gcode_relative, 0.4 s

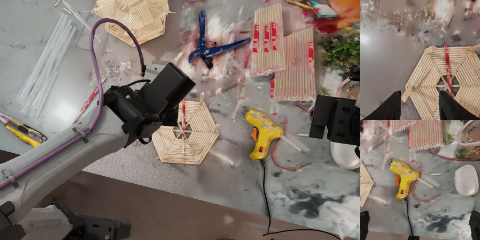R 274 -271 311, 44 2 -90, 1 -100 -2, 90. L 306 71 157, 47 4 -88, 7 -100 -1, 34. Camera 57 -20 835, 31 5 -95, 15 -99 0

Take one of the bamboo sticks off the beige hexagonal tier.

T2 G91 G1 X3.3 Y-23.2 Z-19.1 A0.4 B-0.5 C1.0 S24.5
